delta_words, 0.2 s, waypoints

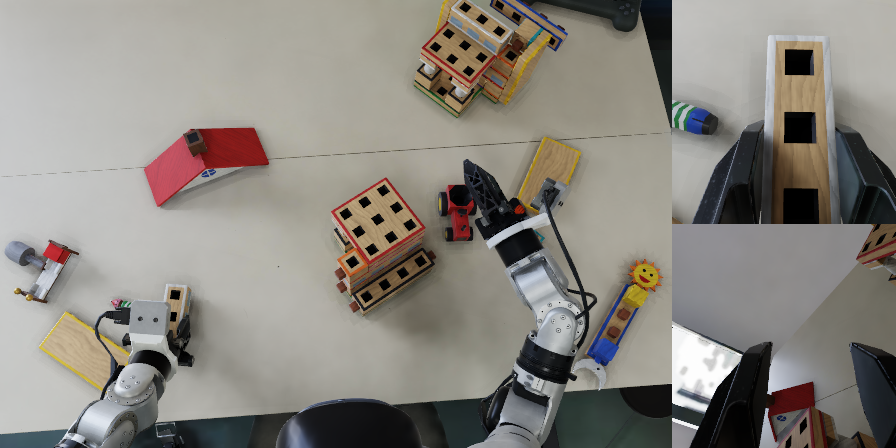R 183 776 331, -43 -2 90, 44 87 23, 45. L -237 922 156, 6 71 70, 100 -1 -8, 31. Camera 950, 0 95 31, 100 0 0

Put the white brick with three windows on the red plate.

R right 0 tipaway 0 close 1 L right 15 up 40 away 5 tipaway 1 cw 2 tipright 2 close 14
